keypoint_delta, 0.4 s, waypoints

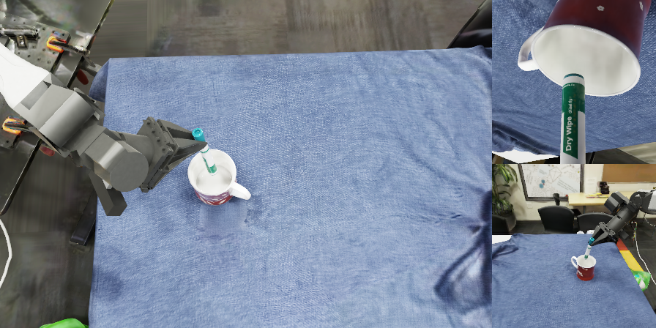R -82 694 257, 64 75 14, -50 27 82, 13. Camera 905, 0 95 30, 100 0 0

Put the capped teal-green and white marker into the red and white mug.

R512548483485509518499500496
